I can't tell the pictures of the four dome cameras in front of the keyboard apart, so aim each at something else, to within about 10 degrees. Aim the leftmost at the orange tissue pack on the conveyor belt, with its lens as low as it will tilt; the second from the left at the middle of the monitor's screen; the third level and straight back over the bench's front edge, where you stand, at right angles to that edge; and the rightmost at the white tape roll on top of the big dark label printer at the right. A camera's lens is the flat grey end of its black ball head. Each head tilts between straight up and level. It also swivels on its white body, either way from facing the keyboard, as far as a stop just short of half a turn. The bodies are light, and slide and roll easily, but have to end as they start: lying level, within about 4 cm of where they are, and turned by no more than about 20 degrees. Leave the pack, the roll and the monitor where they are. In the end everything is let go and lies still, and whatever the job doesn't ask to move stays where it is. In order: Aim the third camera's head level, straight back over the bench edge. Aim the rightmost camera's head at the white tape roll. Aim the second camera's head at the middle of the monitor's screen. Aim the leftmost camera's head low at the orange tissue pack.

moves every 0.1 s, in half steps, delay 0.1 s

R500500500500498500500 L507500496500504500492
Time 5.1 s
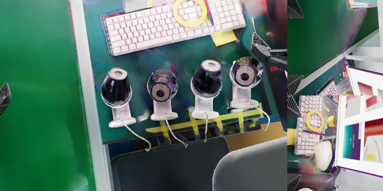C580 R577652320478557579596497529108e627636204 L410655290516560578598501479108e448636177

R499502498498494499500 L514502494502510499492
R499502496496488499495 L532504484505522497484
R502504494494484498495e556466514 L544508477505530497484
R504504493494476498494e574450517 L562512465505534497484
R505508491493470496495 L578512459507536496484
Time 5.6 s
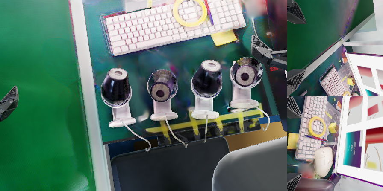C580 R575652319468559574592499540105e634632207 L419655287532556576592501461091e449635173

R506510487490466493495 L595514450505536495484
R502508486490462493500 L607516445505538495484
R503506488490460493495e573418535 L617516446506540493484
R504510487490458493500e568414540 L619518446505538491484
R506512485490456491494 L621516453505538491484e506474462
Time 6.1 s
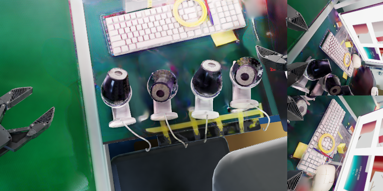C580 R573653315448566553572501569098e651616215 L445658275559550564573501432066e456632164

R503512482491458489500 L626516458504540493484e495472467
R502510484491458489495 L629518463502540492484
R500510484493456490500 L631514470503540490484
R502512486493458488495 L630514480502534492484
R500514484493458488500 L630514487502528494484e491498502
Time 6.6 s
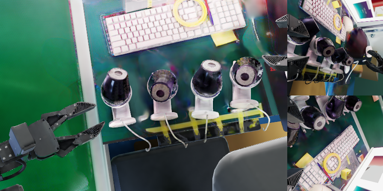C580 R573655310437574524538503592092e661597228 L477661266580543541546500411041e457629159

R500514485493456488494 L632510495501516496484e501496496
R500514485493456488500 L632512495501508498484
R501512488497456487495 L635510500501504496484
R501512488497456487500 L635510507499502496485
R501514488497456487500 L636506513499502498488e512518518
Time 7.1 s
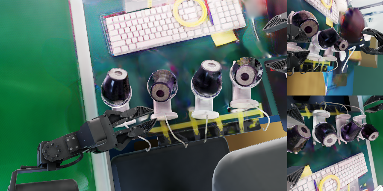C580 R571657306441581495499505600085e662578245 L509666266584542534537501407016e461630159

R506516487498456485500 L634504519501502498491e506526529
R505520483498456485500 L633506514501504498493
R502518486500456485500 L634508517
R501516488502456486500 L635508521
R501516488502456486500 L633510521e530538556
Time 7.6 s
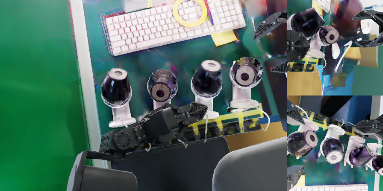C580 R571661302458587474459508591084e652560265 L542670271584542534537500407000e468637166

R499516487503456488500 L631512520e524536563
R497514489503456488500 L628516519
R499512489503460490500 L615518520
R498512491505464491500 L600520520e528524562
R500510494504474493500 L576522519e506520560
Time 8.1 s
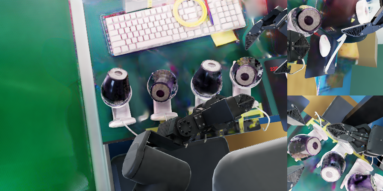C580 R571664299479591465429511569084e641555276 L573674277585541534537499407000e478645179

R498506493504478495500 L558520514
R499504496503486497500 L539514511
R499502498501492498500 L528506506e491508533
L511502505e482506526
hold
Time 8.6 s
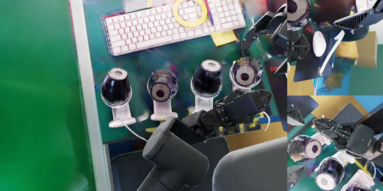C580 R571665298487593464420512559084e637554280 L584678280585541533537499407000e480648189

hold
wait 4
R492524492499498502500 L495508496
R485546481499494502500 L491516495
R487554473 L487522494e466500509
R489550474 L485522496e461500514
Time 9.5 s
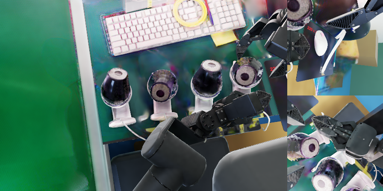C580 R569671296488593464418511557084e635556283 L583680279585541533536500407000e477648190

R495538482 L488516497502502501500
R496528484 L495508496
R498514493500500500492 L492514498
R499504496500500500492 L490518497e476500510
R500500500500500500484 L488524499e471500513
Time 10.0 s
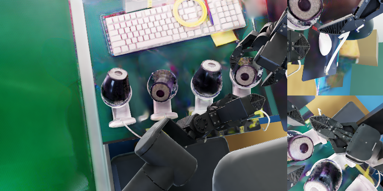C580 R568678293488592464418511556081e632559285 L581684278586540533536500407000e472648192

R500500500500500500484 L488528497
R498500501502512499484 L488526497
R495500503505524497484 L488524497
R493498504507540498484 L490524497
R491498510507550496484 L490524497e484500512
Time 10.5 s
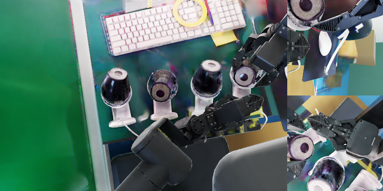C580 R567678293485593467426512567062e634559284 L581684278587538533535501406000e468648194

R493498510508554494492 L490524497e484500514
R493500510506554493492 L490526497498500506500
R494498513506554493492 L492526498498500506500
R494498513506554493490 L492526498496500505500
R494500513504554495490 L490526497496498505500
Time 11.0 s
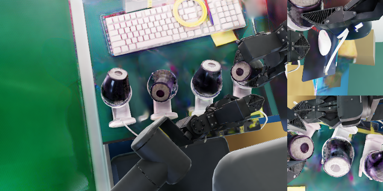C580 R566679296478596483470510595061e637559281 L581684278587537533535501406000e467648196

R494500513504552495490 L490526497496498505500
R496500513502552494490 L492526498496498505500e486500513
R498500514502554494490 L492526498496498507500e486500515
R502500515500554494490 L490526497498500508500
R502500515498554493490 L490526497496500505500
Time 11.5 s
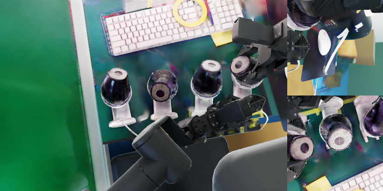C580 R566679301479598498521507598061e637562282 L582684278587537533535501406000e465648198

R506502514497554495490 L490526497496500505500
R506502514497554495490 L490526497498498506500
R509502513495556495490 L490526497498498506500
R511504511495554496490 L490526497496500507500e489500509
R514504510495556496490 L490526497496500507500e489500511
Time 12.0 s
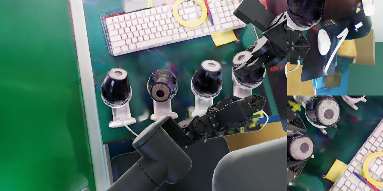C580 R568680305486599505567506574061e637565283 L582684278587537533535501406000e465648198

R516504509493556496490 L490526497496500505500
R517504507493554496490 L490526497496498505500
R519504505493556496490 L490526497496498505500
R520504503492556498490 L490526497496498505500
R520504502492556500490 L490526497496498505500
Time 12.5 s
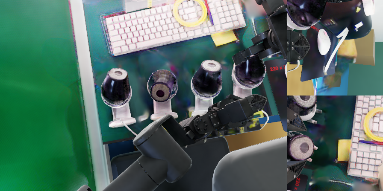C580 R572680308492600505595506531061e640568280 L583684278587537533535501406000e465648200

R521504500490556499490 L491526495496500505500e491498510
R519504497490554499490 L493526496496500505500e489498511
R518504495490554499490 L491526495498500508500
R519504493489556501490 L491526495498498508500
R519504491491554502490 L491526495496498505500
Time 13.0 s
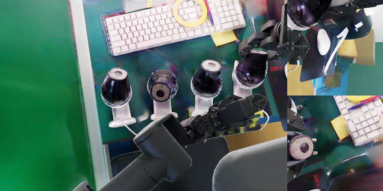C580 R578681308495600500598505478061e645571276 L583684278587537533535501407000e464648201

R520504489491554502490 L491526495496500505500
R518504486489556501490 L493526496496500505500
R516504486489556503490e522526473 L493526496496500505500
R512504487493542504490e520528472 L493526496496500505500
R508504488495530503490 L491526495496500505500
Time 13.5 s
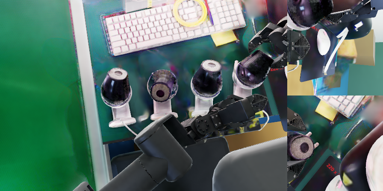C580 R583682306492600495575503434061e649575271 L584685278587537533535501407000e464648201

R502502492496516501490 L496510499496498507500e494500513
R500502494 L504494501496498507500e500500516
R499502496 L510476503
R499502496e505518489 L517460505
R499502496e505518489 L515466504
